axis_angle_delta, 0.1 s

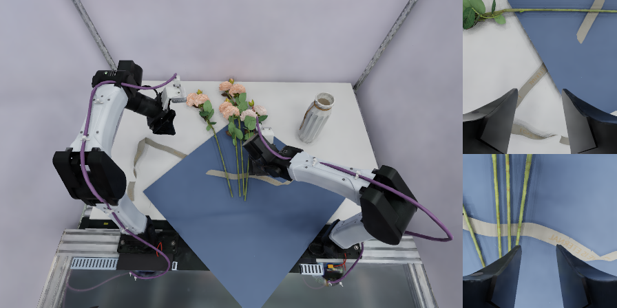R 258 -69 78, 56 12 -82, 10 -99 -7, 41. L 345 231 212, 18 -64 -74, -96 -28 2, 51. Camera -114 15 842, 49 2 -87, 3 -100 -1

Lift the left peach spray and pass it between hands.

right position: 2.0 4.4 1.3; rotation: -0.20 -0.67 0.72 6.8; gripper: 4.0
left position: -0.6 0.2 1.6; rotation: -0.45 -0.09 -0.89 7.6; gripper: 5.0
